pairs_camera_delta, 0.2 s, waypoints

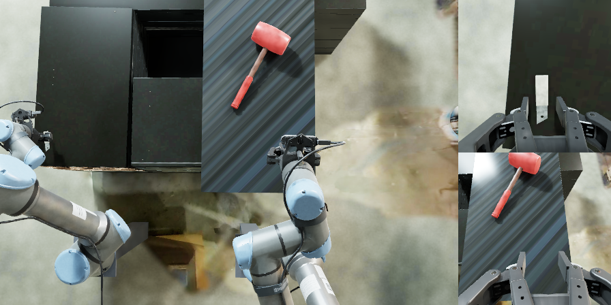R 170 -14 1098, 3 -39 92, 100 3 -2, 47. L -766 -52 1620, 0 7 100, 99 -13 1, 41. Camera 1653, 0 -7 -100

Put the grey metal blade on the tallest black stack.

R: position x=+0 y=+0 z=+0 grip=+1 | L: position x=+0 y=+1 z=+3 rotation rx=+0.0 ry=+0.0 rz=-0.1 grip=+1
